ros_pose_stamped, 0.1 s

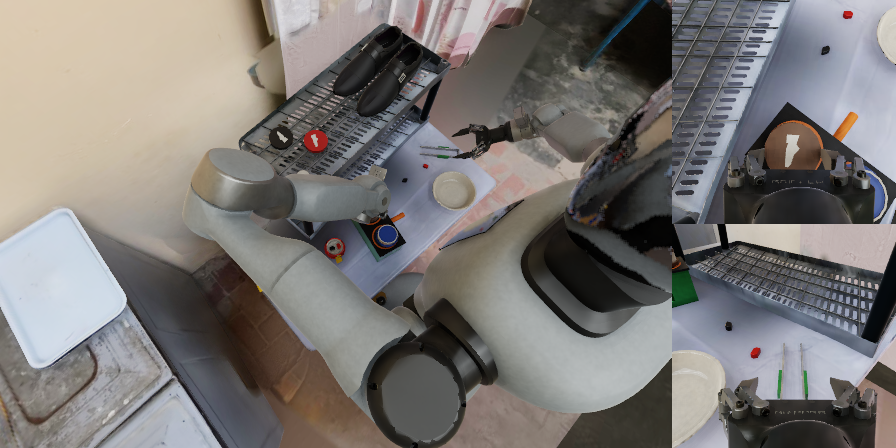R 359 -488 50, 55 60 -58, 74 -68 0, 86. L 339 -70 120, 15 -28 -95, -87 -49 0, 67. Camera 88 256 1091, 27 -21 -94, -62 -79 0
right_pose: {position: {x: 0.3587, y: -0.4876, z: 0.0504}, orientation: {x: -0.813, y: -0.357, z: -0.421, w: 0.186}}
right_gripper: {position: 0.0861}
left_pose: {position: {x: 0.3394, y: -0.0702, z: 0.1204}, orientation: {x: 0.852, y: -0.499, z: 0.138, w: 0.081}}
left_gripper: {position: 0.0670}

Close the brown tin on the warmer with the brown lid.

right_pose: {position: {x: 0.3587, y: -0.4875, z: 0.0504}, orientation: {x: -0.813, y: -0.357, z: -0.421, w: 0.186}}
right_gripper: {position: 0.0857}
left_pose: {position: {x: 0.3421, y: -0.0735, z: 0.1185}, orientation: {x: 0.855, y: -0.501, z: 0.115, w: 0.070}}
left_gripper: {position: 0.0559}
